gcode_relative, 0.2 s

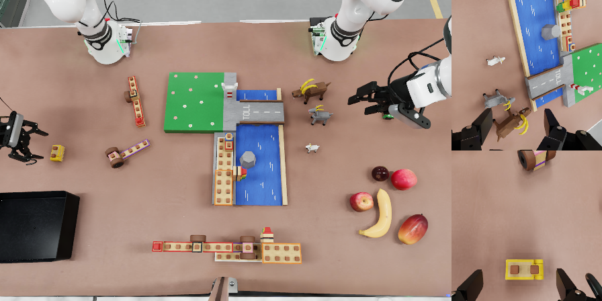R 496 -675 88, -1 42 -91, 100 2 0, 89. L 468 417 332, -19 -44 -88, -21 -85 47, 68. Camera 855 34 1047, -33 -1 -94, 0 100 -2

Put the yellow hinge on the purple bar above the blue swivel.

T1 G91 G1 X0.2 Y8.1 Z2.0 A-7.7 B-0.2 C0.0 S89.6
T2 G91 G1 X0.0 Y0.0 Z0.0 A0.0 B0.0 C0.0 S67.3
